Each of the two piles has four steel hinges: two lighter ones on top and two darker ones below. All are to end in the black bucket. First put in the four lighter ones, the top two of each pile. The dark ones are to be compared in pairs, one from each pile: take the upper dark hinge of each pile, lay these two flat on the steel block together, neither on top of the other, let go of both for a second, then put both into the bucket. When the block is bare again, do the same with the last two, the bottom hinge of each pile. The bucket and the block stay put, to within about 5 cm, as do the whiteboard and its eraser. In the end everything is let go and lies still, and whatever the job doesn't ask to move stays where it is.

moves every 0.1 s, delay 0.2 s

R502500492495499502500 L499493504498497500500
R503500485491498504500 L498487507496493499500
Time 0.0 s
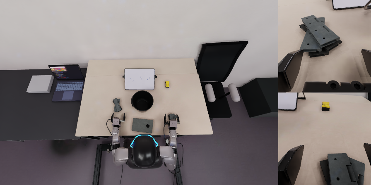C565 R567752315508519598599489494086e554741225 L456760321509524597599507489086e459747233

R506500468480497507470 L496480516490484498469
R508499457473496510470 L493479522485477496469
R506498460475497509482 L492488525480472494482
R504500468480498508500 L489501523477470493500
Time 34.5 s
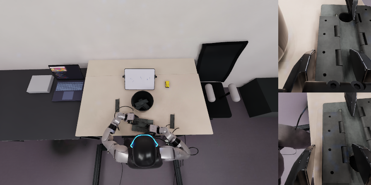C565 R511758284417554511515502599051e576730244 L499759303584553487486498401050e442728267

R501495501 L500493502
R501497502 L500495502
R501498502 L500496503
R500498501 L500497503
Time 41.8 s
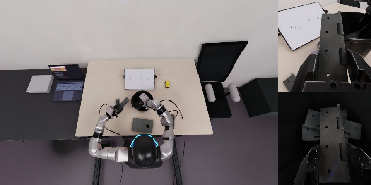C565 R510744335469589533577503564037e547703292 L467724326570524567570499428037e428713251

R499499501502499498520e499494501
R500500501501499497514
R499502498
R498501499
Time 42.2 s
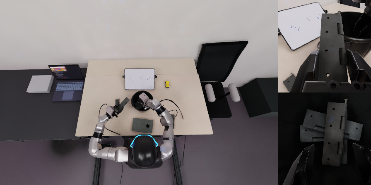C565 R510745336470590533577502564054e546702292 L467724326570524567570499428037e428713251

hold
R502500501
hold
hold
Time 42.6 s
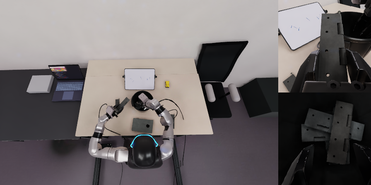C565 R509745336471590532576501565055e546702292 L467724326570524567570499428037e428713251

R499490502505500504500
R498480503509500508500
R495464501518499517500 L510501502498499502490
R494453499525498523500 L520501504497499504490
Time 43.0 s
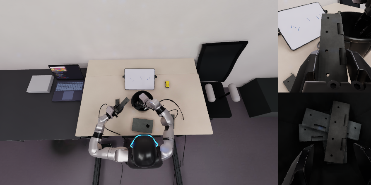C565 R510744336471589535576500564055e548702292 L467724326570524567570499428037e428713251

R501450492528499524500 L542503507492497507490
R506449487527499523500 L557506509488495509490
R525465475519501516500e546513463 L568509508486495511490
R540477468512503510500e548506454 L568516507483495513490
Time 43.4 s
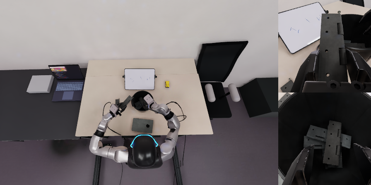C565 R513732335453568556577501564055e562709285 L476722330566529569572501431037e430713257

R548486461507503506500 L558526505480495517490
R548490459505502505500 L547530506478495520490
R552493461505505503500 L526539506474495524490
R553494465506507502500 L512545505471497526490
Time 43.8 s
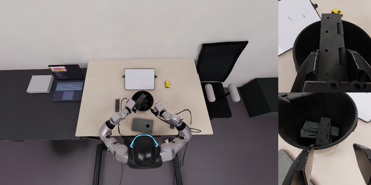C565 R527727326451557566580501559055e577713271 L499722332560544567575499433037e441714276

R550505473507516501500 L499548504472498525490
R550521478506524498500 L497545503475499523490
R546538478504530497500 L495533503483499517490
R548547479502534495500 L493523504490499513490
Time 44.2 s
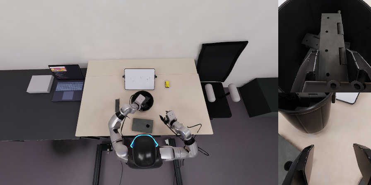C565 R547732311457554573588506547055e583718244 L508736334541579546577497436037e458707289

R545550479500535495500 L493512503497499508490
R544553478499534495500 L497504502500501505490
R533543481498525496500 L499499501501501503519
R525533484498518496500 L499499501501501503519
